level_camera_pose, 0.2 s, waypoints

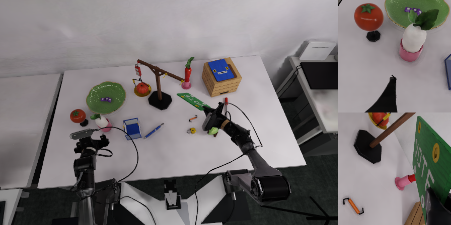R 157 818 478, -54 29 79, 37 -76 54, 5. L -367 830 329, -23 66 72, 96 1 29, 76. Camera 1034, -2 87 49, 100 3 0
R539704370446529579537424554005 L408707332477566572596501529076

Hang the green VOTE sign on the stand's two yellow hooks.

R533707367439534571537432564000 L408707332477566571596501529077
